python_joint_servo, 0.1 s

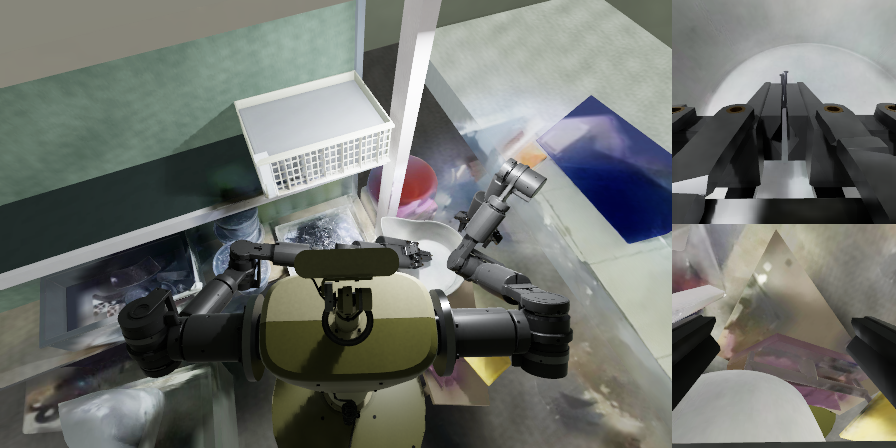R joints -55 95 119 -111 -35 138 -5, 394 -429 280, -6 -2 -100, -69 -73 6, 78. L joints 27 109 11 -71 -39 31 -23, 339 -270 261, 17 -79 -59, -98 -12 -13, 3. Camera -185 8 1387, 50 1 -86, -1 -100 -2
right.servo_j([-0.955, 1.656, 2.078, -1.933, -0.606, 2.416, -0.084])
right.gripper.move(0.078)
left.servo_j([0.478, 1.909, 0.185, -1.233, -0.687, 0.545, -0.408])
left.gripper.move(0.003)

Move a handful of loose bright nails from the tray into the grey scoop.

left.servo_j([0.478, 1.909, 0.185, -1.232, -0.687, 0.545, -0.407])
left.gripper.move(0.000)
